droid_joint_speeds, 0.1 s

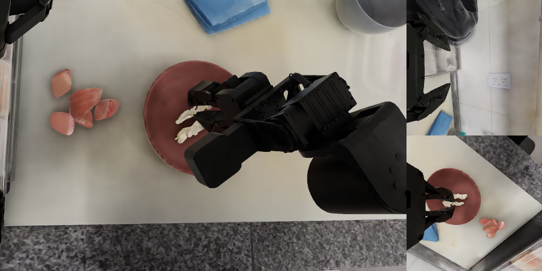R joints -41 -41 86 -132 54 54 75, 314 -52 49, 24 16 -96, 79 54 29, 15. L joints 19 9 5 -138 8 40 -6, 487 231 188, 95 -13 -28, -14 -99 -2, 95. Camera 147 193 716, 17 -35 -92, -6 -94 34

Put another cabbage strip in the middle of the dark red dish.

[0.01, 0.00, 0.00, -0.02, 0.02, 0.03, 0.00, 0.72, 0.00, 0.00, 0.00, 0.00, 0.00, 0.00, 0.00, 0.00]
